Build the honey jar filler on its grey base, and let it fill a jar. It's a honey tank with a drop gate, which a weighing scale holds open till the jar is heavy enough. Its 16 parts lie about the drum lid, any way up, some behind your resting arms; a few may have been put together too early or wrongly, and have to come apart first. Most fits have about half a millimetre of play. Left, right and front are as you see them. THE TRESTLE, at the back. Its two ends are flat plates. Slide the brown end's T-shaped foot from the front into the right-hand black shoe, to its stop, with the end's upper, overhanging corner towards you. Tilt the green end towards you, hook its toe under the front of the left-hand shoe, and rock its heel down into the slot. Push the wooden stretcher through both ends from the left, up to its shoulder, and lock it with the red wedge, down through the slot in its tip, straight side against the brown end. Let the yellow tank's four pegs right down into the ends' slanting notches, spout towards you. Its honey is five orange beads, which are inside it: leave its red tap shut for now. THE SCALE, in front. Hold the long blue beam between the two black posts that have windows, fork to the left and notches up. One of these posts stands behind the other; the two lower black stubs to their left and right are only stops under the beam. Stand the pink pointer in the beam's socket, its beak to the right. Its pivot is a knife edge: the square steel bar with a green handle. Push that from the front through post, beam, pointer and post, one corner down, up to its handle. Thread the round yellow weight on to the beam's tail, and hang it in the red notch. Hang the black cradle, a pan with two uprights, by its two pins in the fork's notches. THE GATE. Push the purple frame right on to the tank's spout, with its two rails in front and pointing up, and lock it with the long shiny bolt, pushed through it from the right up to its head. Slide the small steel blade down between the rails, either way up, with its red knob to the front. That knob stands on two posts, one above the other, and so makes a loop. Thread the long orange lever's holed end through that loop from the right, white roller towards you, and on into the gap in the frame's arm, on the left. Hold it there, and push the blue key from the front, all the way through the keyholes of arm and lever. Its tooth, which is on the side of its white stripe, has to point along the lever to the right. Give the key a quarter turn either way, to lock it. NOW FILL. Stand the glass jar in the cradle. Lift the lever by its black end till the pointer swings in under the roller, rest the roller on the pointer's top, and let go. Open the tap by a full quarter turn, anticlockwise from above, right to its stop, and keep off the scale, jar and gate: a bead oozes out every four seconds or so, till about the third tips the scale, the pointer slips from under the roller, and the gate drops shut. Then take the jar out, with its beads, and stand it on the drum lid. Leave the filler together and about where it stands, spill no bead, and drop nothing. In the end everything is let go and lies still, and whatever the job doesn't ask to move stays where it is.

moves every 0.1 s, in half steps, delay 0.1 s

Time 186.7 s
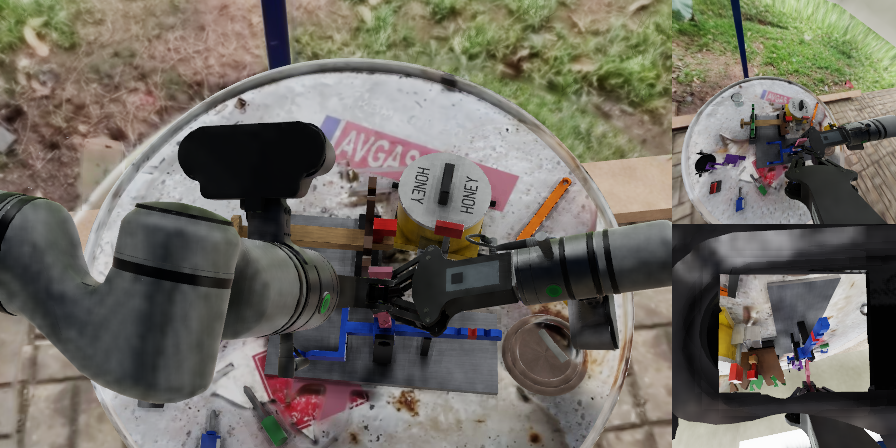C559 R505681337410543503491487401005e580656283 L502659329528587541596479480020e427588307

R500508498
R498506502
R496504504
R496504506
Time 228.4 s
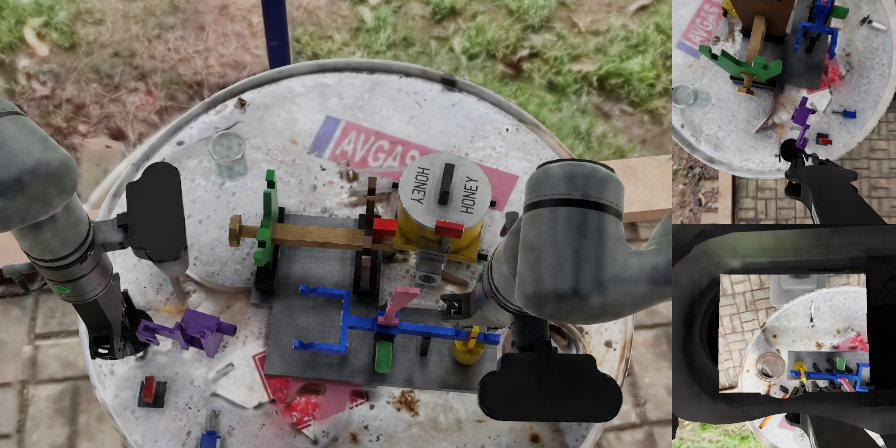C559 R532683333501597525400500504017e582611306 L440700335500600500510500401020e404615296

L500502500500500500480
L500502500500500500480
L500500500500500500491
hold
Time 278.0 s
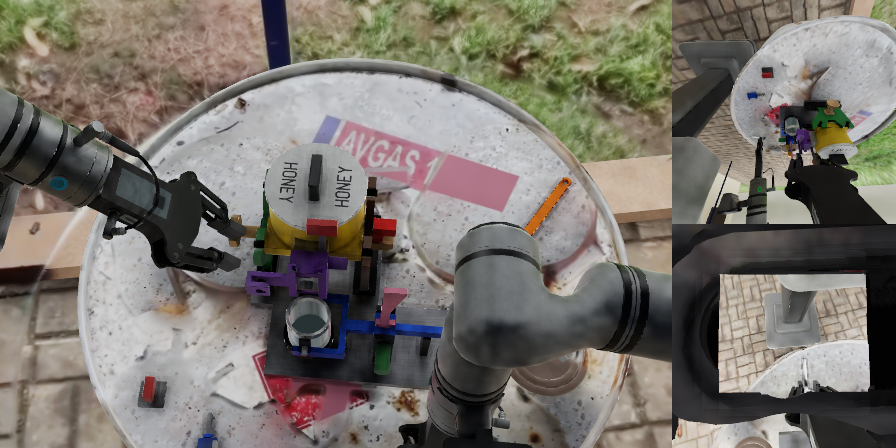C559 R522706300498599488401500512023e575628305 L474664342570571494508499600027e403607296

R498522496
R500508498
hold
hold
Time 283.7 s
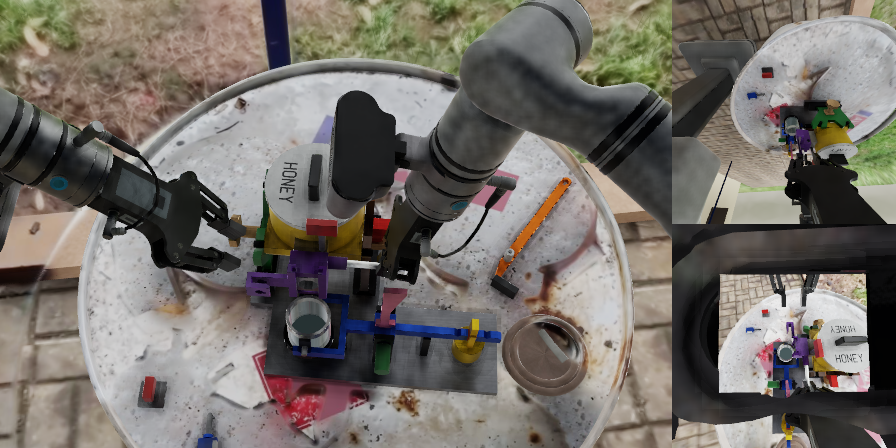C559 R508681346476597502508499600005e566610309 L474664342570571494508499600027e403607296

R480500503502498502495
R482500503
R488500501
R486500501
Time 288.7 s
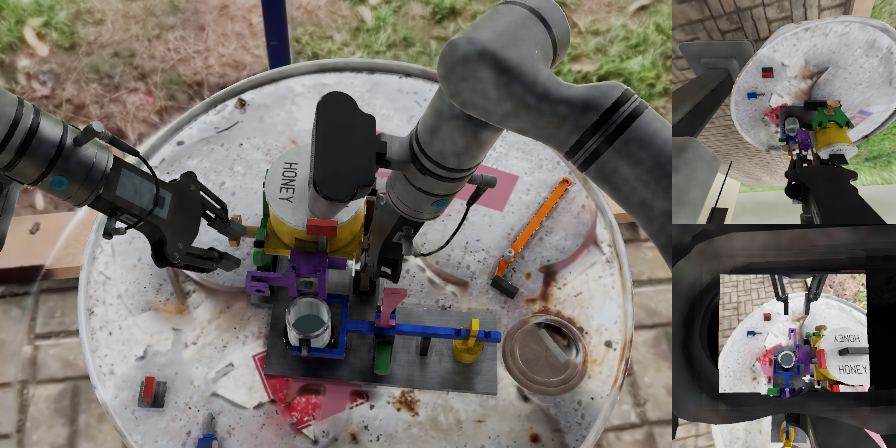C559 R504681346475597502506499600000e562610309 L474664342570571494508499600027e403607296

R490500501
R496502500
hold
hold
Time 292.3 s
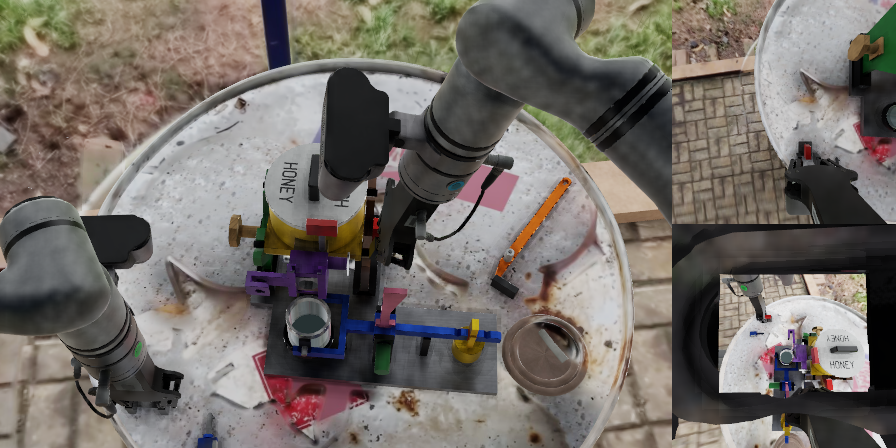C559 R507674346475597502506499600000e564606309 L448707320500600501600500496027e402615294

L500502500500500500473
L500502500500500500473
L500500500500500500485
L500500500500500500491
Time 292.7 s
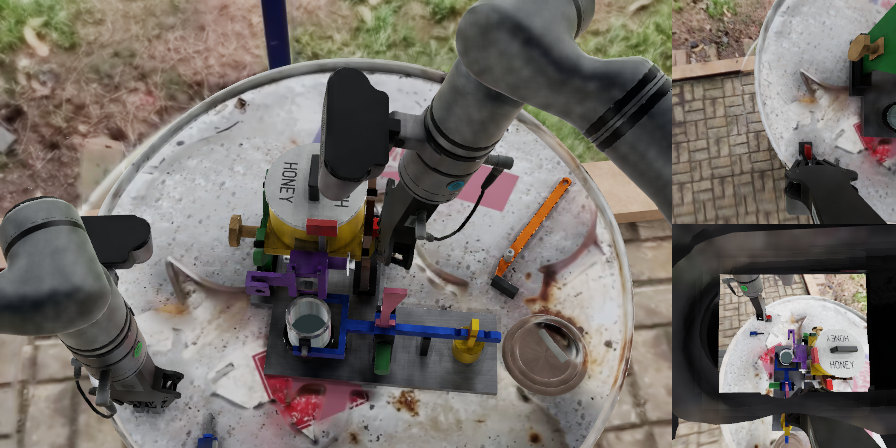C559 R507674346475597502506499600000e564606309 L448707320500600501600500496009e402614294

L500500500500500500491
L500500500500500500491
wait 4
L500476504502502500491
L500452506502506498491
L498434530508524494491
L493430549513540491491
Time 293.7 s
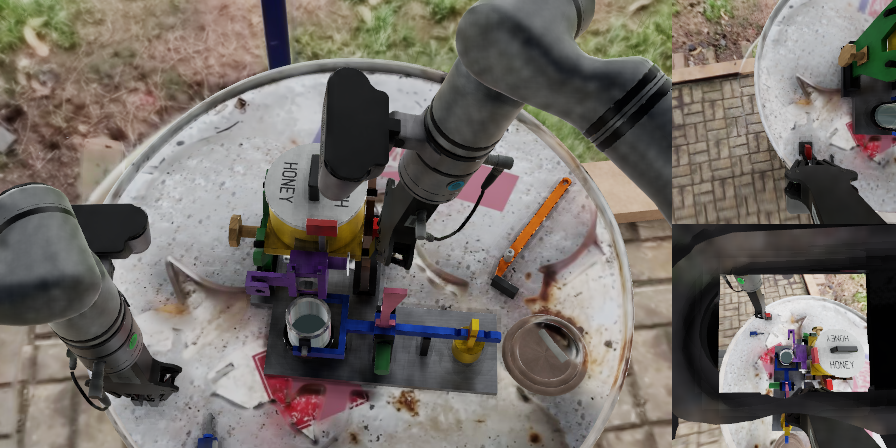C559 R507674346475597502506499600000e564606309 L448700322502600503599498486009e400610293

L490428569519550491491
L491430575521556491491
L493434575523554491491
L492438569521552491491
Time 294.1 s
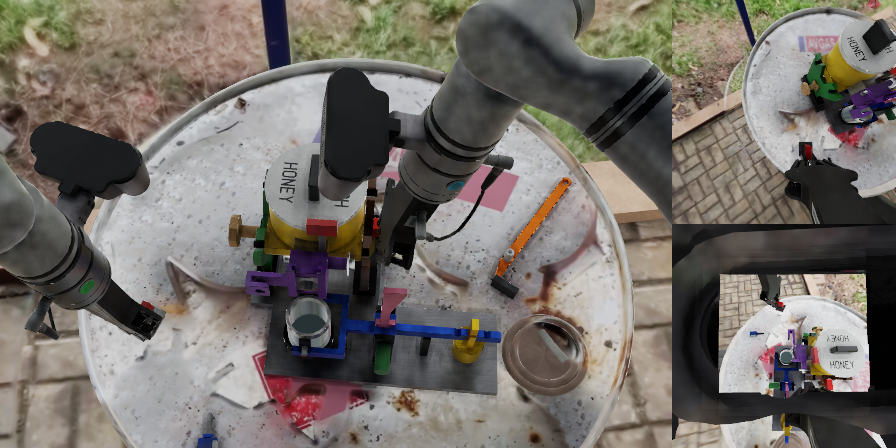C559 R507674346475597502506499600000e564606309 L447687335512598514586497450009e397604289

L493450555518540495491
L495460542516528495491
L499480520508516498491e498508498
L498494506e500510502
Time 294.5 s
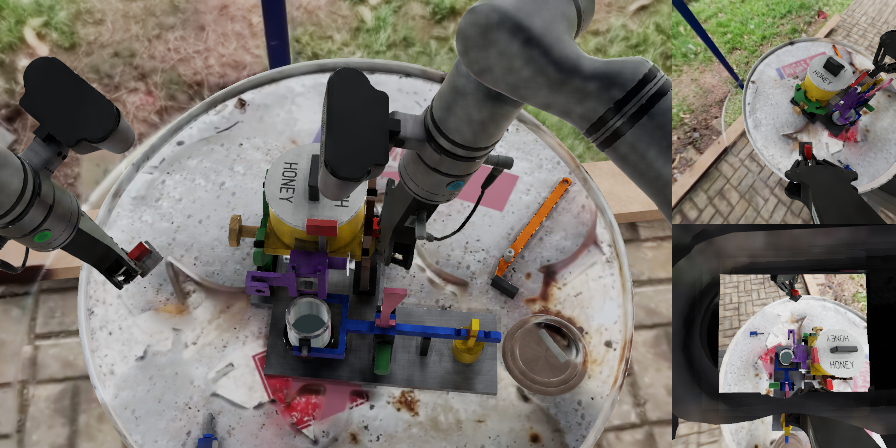C559 R507674346475597502506499600000e564606309 L446677346521595522569502427009e396603287

hold
hold
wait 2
R494490492498524498524 L515490481489494487491
R489480485494550494524 L530480462476488475491
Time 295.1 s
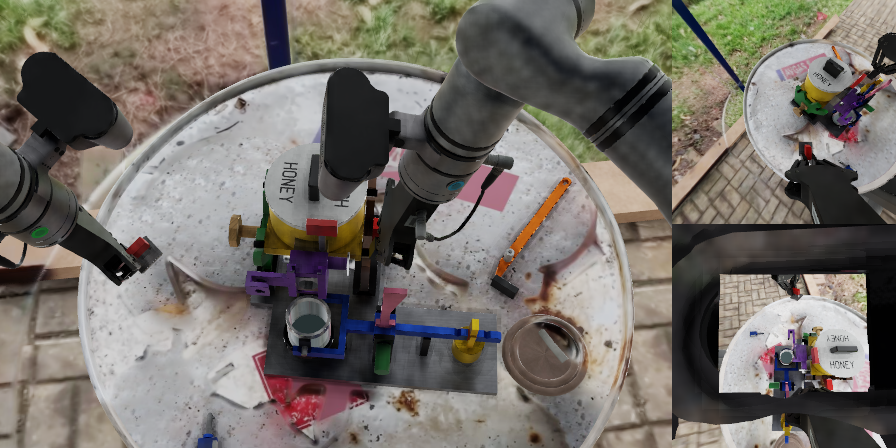C559 R506674345476597503515501599005e563605309 L447676345524595519570497428009e395604287

R485470479492568493517 L545470443466484464491
R483464477489582491500 L554464433459482456491
R480460475491590491500 L554460427453480453491
R476458471493596490500 L554456427449478453491
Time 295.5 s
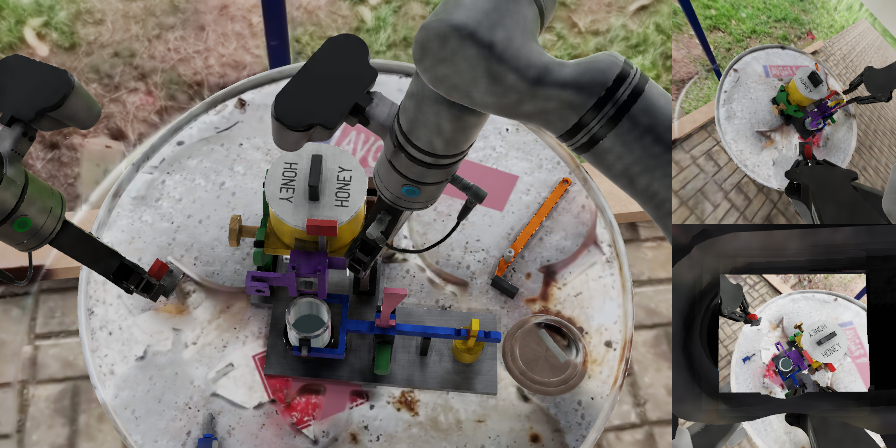C559 R503667341483598507564506577022e559601309 L456670334546589501572463442009e395606286

R476458469495596490500 L548448431443476455491
R476458471498596492500 L540444435439476456491
R476458471502596494500e437474480 L534440440437478458491e506548502
R476458469506598496500e432474474 L530436442433478460491e504554496
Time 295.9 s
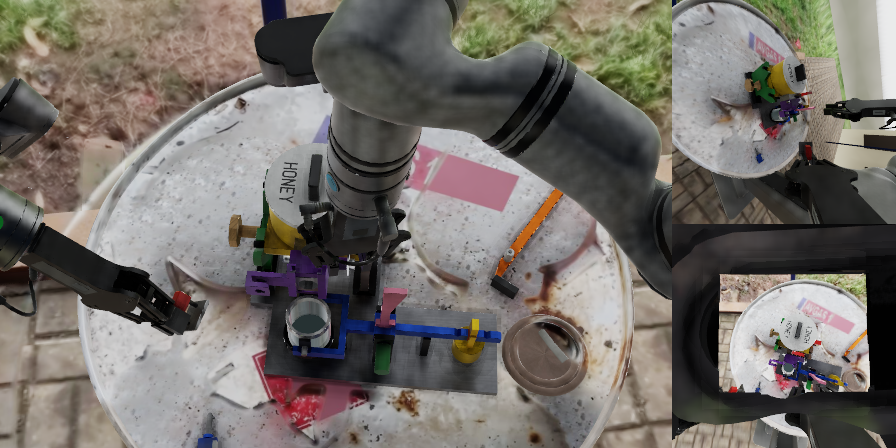C559 R499657335497599511600503500022e546593305 L465658319576561477559421486009e395613286

R476462469506592496500 L525426454432480462491
R478462473508586498500 L514420465430482466491
R483470477510568497500 L506412476428484468491
R487476481508552498500 L501410482426484469491
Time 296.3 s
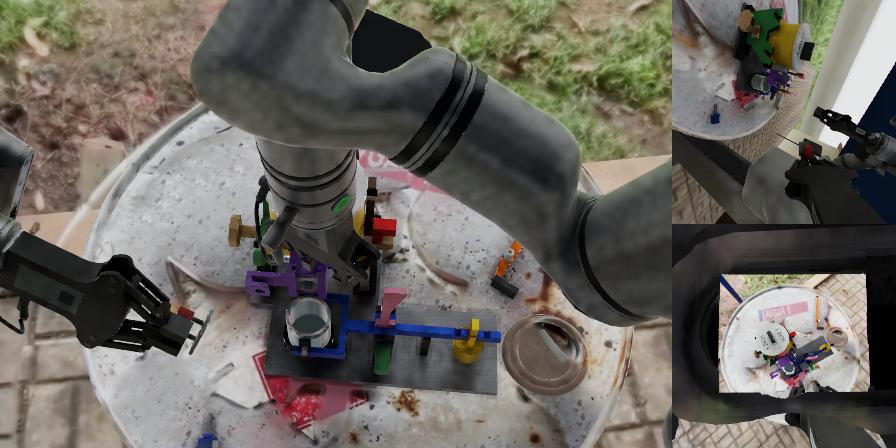C559 R494650329507599515580504440022e535588300 L469641311591524467536416540009e396621285

R491488491504528498500 L494412494426486471491
R496496498 L486414505424488473491
L481418517422490473491
L476422526420492473491
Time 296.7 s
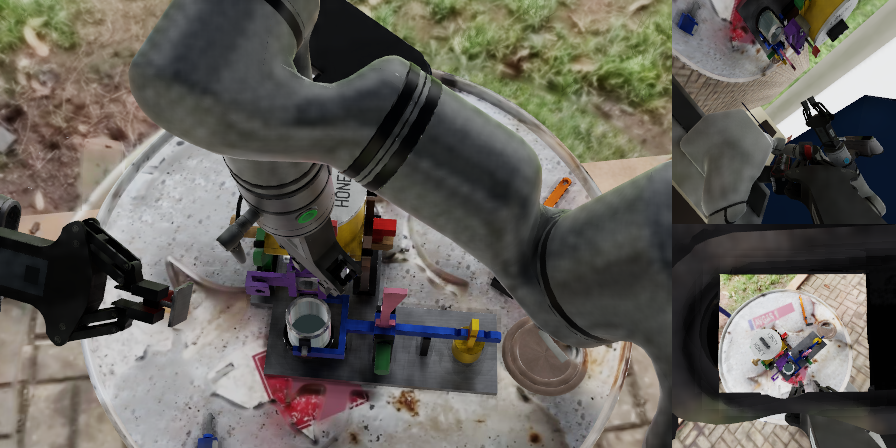C559 R493648328509598515572504431022e530586297 L466623312596487474516449584009e396626282

L474432534418494473491e496538468
L471440542418494473491e491538456
Re508490500 L469452550416496473491
Re508488500 L465460556414498473491
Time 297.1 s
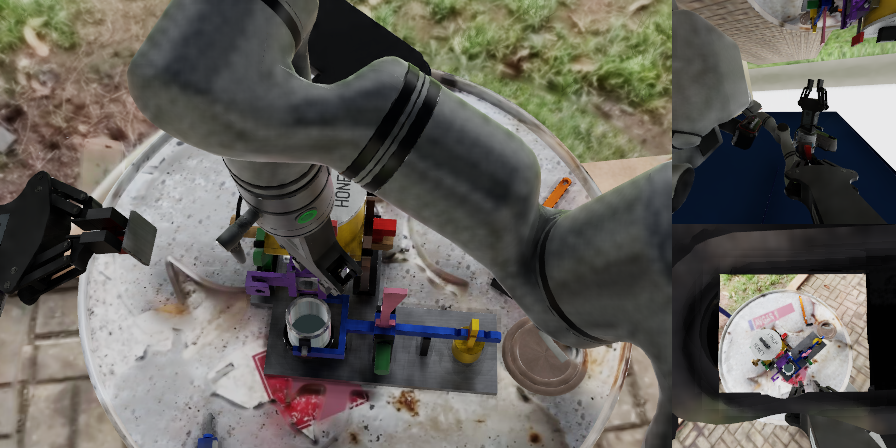C559 R494649328510598516572503431022e530585297 L461610320591459494510507599009e394632275

L466476560414500473491
L466488562414502473491e491518444
L472506564414504471491e492520442
L474518564414504471491
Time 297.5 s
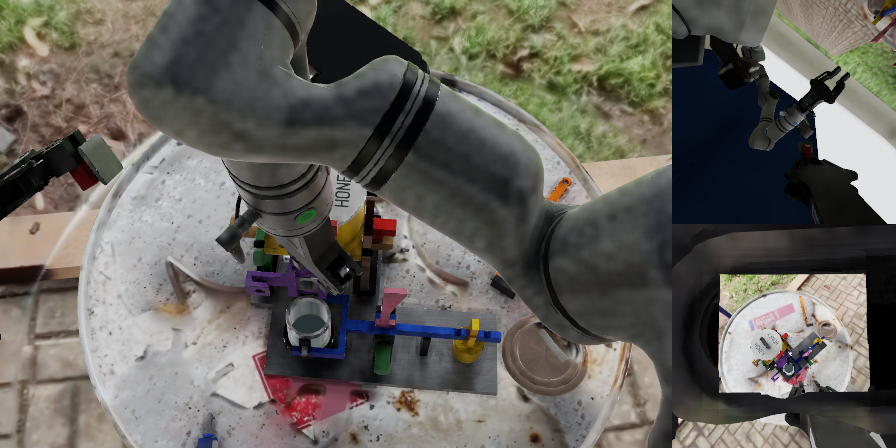C559 R493648328510598516572504431022e530584296 L455606332583448519518558579009e391634265

L482536559412506469491
L487546555414504469491
L501564546416506469491e495498444
L508570538416506469491e497498450
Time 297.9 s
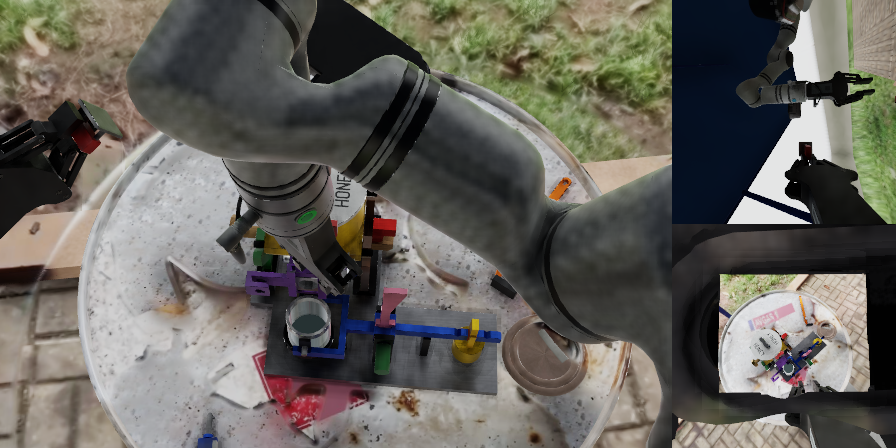C559 R493648328510598516572504431022e531584296 L453614344573452549540588527009e389633255

L524584527418506469491
Re508490500 L535592518422506469491
Re508490500 L550594505426506471491
L562592494430506472491
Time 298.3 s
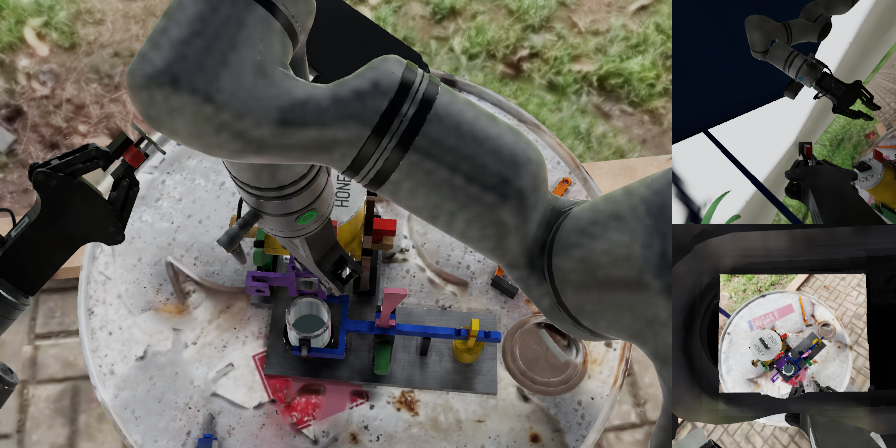C559 R493648328510598516572504431022e531583296 L461634348567474570562572468009e389633246

L573590483436506474491e513524477
L581586477440506474491e521542479
L592580470446504477491
L596574468451504479491
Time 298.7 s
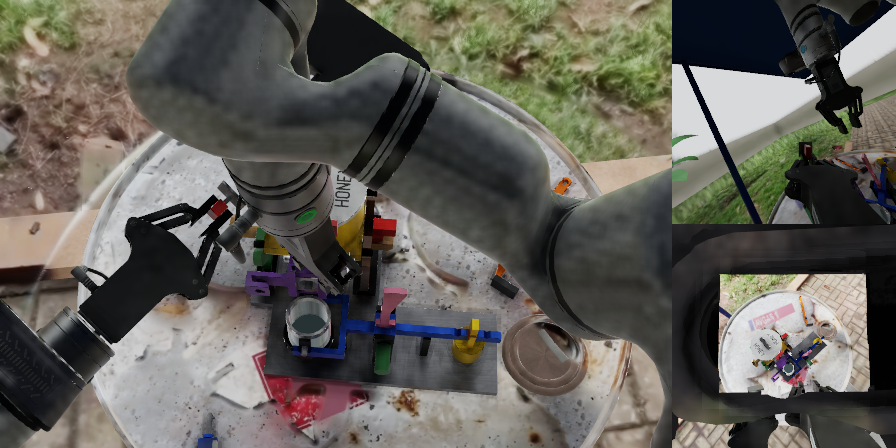C559 R493648328510598516572504431022e531583296 L475651345567492574569543442009e391637243

L594562466457504479491
L592556464461504480491
L576540471471502482491
L559528478477502485491
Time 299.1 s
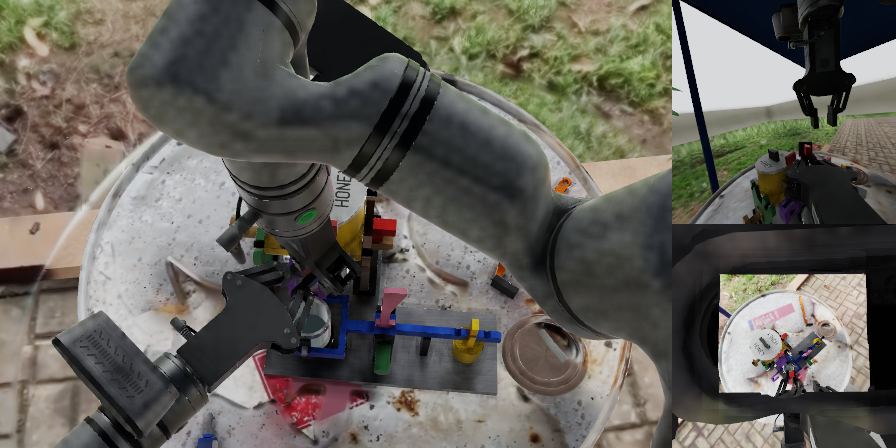C559 R493648328510598516572504431022e531583296 L496665337569506572571511431009e400649240

L529512488488502493491
Re506492500 L510500495
Re506492500
hold
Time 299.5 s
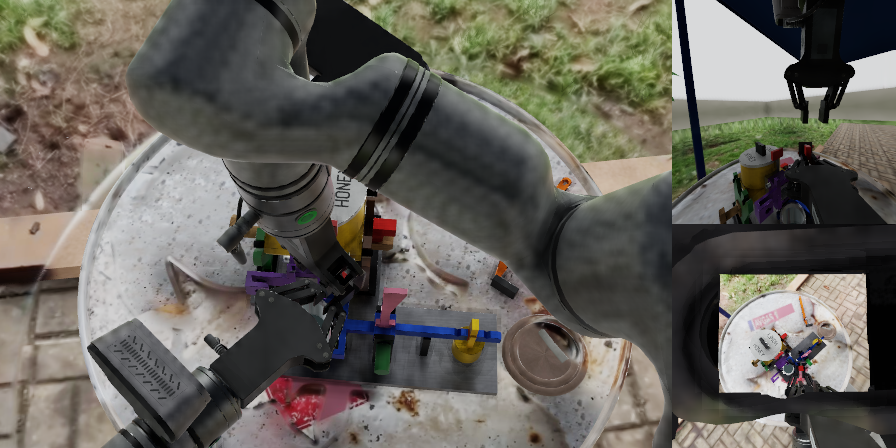C559 R494648328510598516572504431022e531582296 L499667336570508571571505430009e403653239

hold
hold
hold
hold
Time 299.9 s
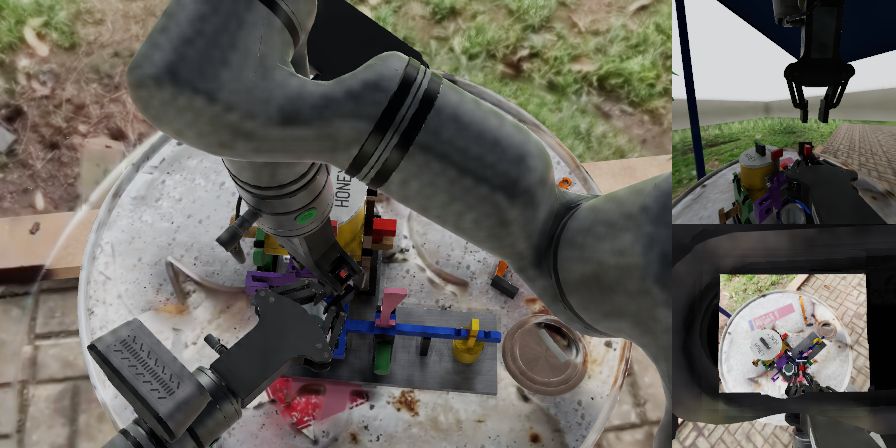C559 R493648328510598516572504431022e531582296 L499667336570508571571505430009e403653239

hold
hold
R504510506
R511518511498500502500
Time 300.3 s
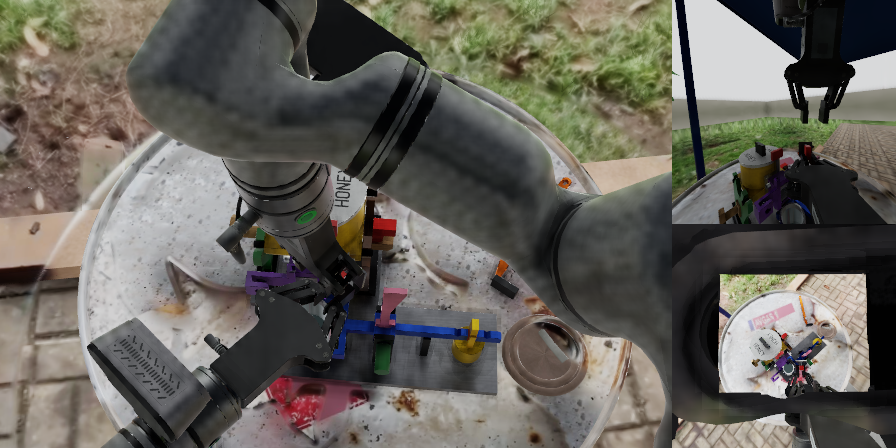C559 R493649328509598516572504431022e532583296 L499667336570508571571505430009e403653239

R517532519
R521538523498500502500
R517546519
R513548515
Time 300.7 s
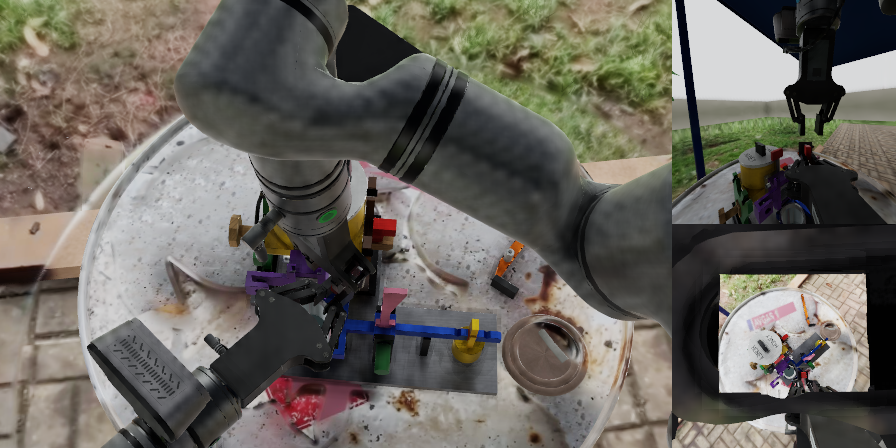C559 R497656332508599515572505431022e536586300 L499667336570508571571505430009e403653239

R506542508
R504534504
R502518502
R502508500
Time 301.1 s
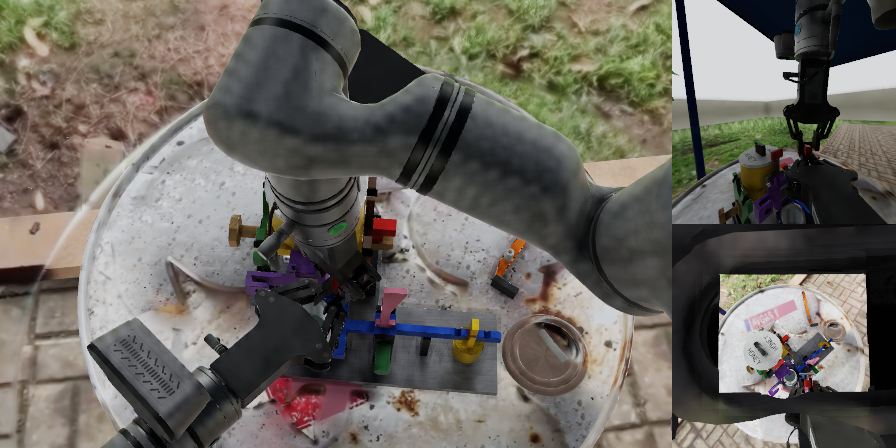C559 R497662333508599515572505431022e539589302 L499667336570508571571505430009e403653239

hold
hold
R502502500498502500477
R502502500498502500477
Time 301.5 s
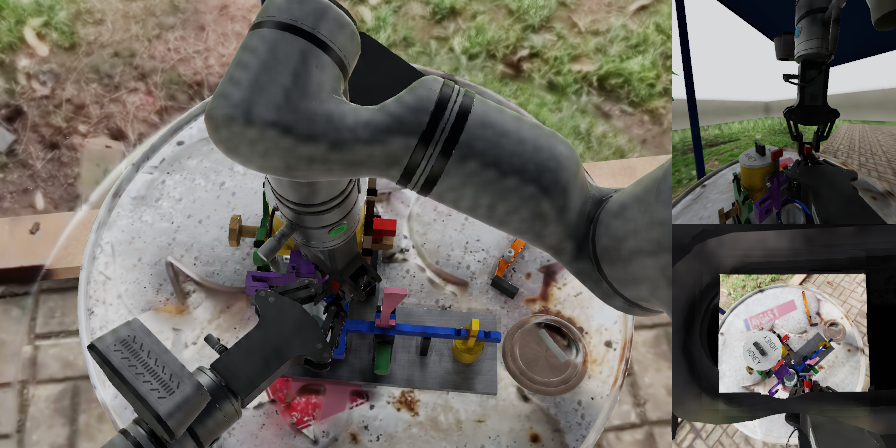C559 R497662333508599514572504431011e539589302 L499667336570508571571505430009e403653239

R500502500500500500489
R500500500500500500491
R500500500500500500491
R500500500500500500491
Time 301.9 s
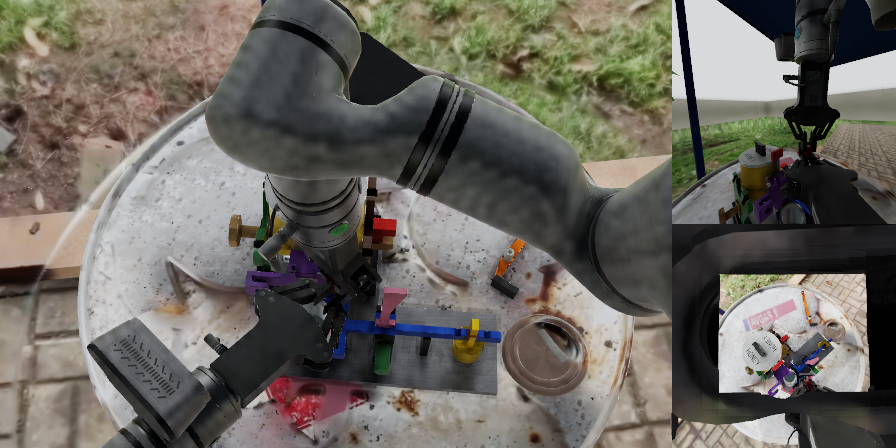C559 R498662333508599514572504431009e539590303 L499667336570508571571505430009e403653239

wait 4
L500500500500500500514
L500500500500500500510
L500500500500500500507
hold
hold
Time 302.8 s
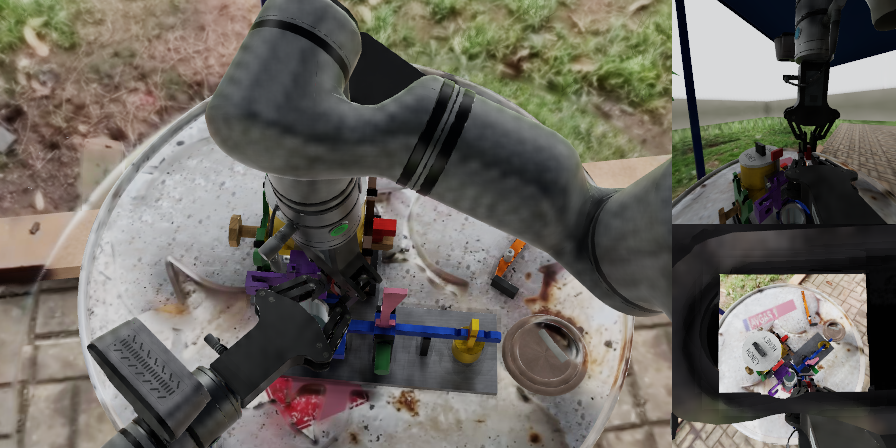C559 R498662333508599514572504431009e539590303 L499667336570508571571505430019e402651238

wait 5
L483494479
L463488460502500498500
L467468452509504489500
L481444453517508485500
R492500504502482498491 L495442448519508483500
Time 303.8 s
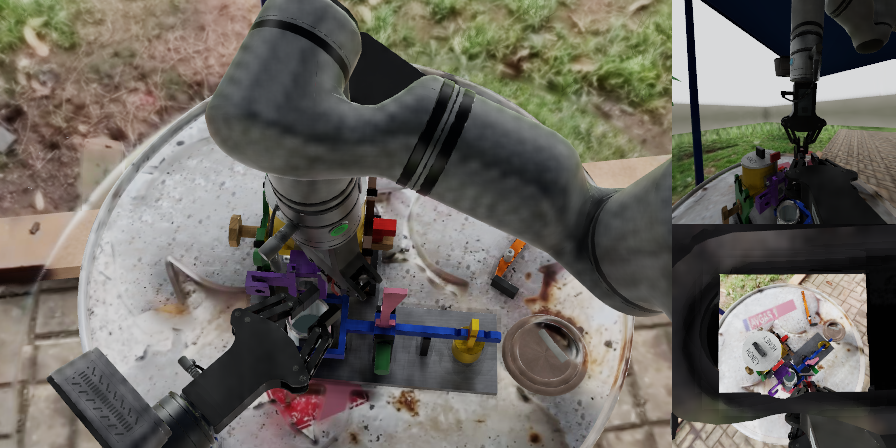C559 R498662333508599514572504431009e539590302 L495658327572497569569505428019e397644234

R484502507504462498491 L504452442517508483500e501490476
R475502512506446496491 L495504448498500502500e507482449
R471502516507434492491 L483548459483492519500
R471508514509438487491 L478572475479490521500
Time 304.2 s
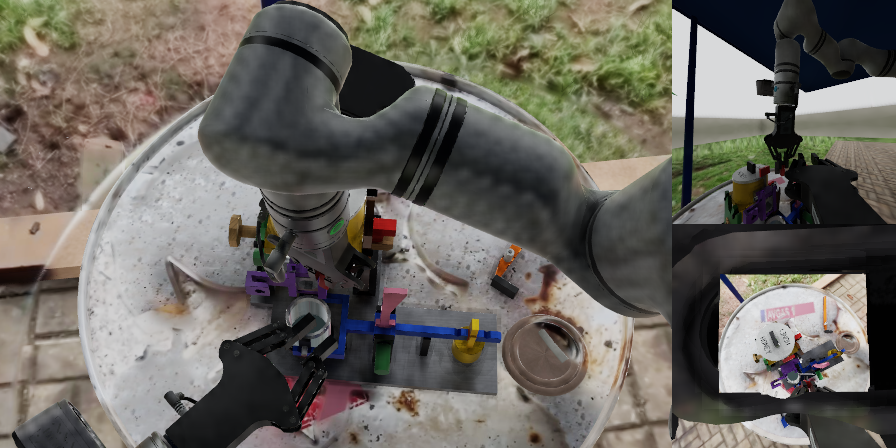C559 R494663335506598519591503458009e538590302 L494655317573493568568505427019e396640230

R473514512507442486491 L481572491481490519500
R482524505503462484491 L490542497489494511500
R492532502501486484491 L496510500
R496522498499494490491
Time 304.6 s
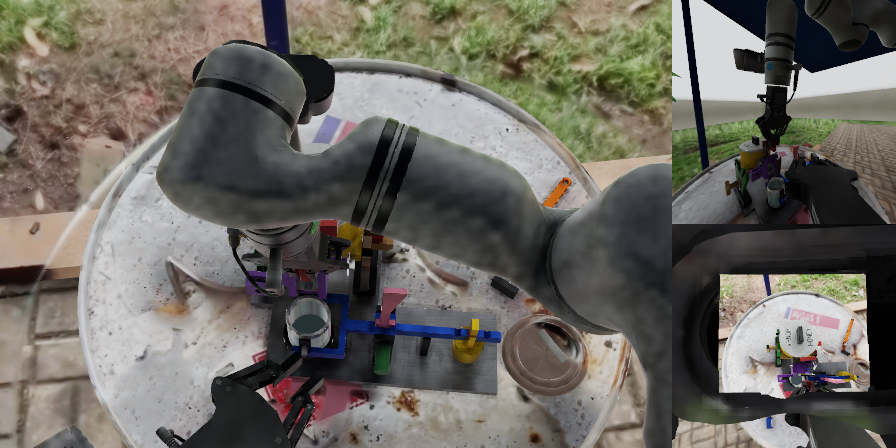C559 R490667338509596525599493491009e532592300 L491666315570508571571505430019e397637223

R496508496
hold
hold
hold
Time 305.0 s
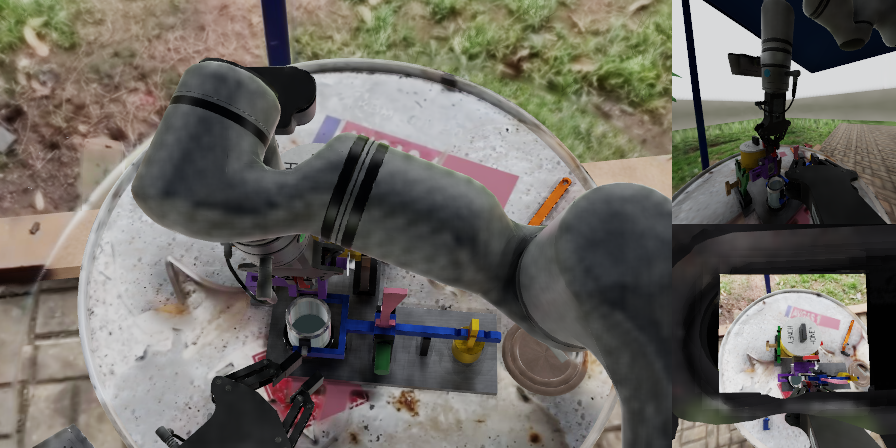C559 R489668338510596525599491492009e529593299 L491666315569508571571505430019e397637223

hold
R500498500494498500491
R500498500490498499491
R500504498492500500491
R498510494
R500508496
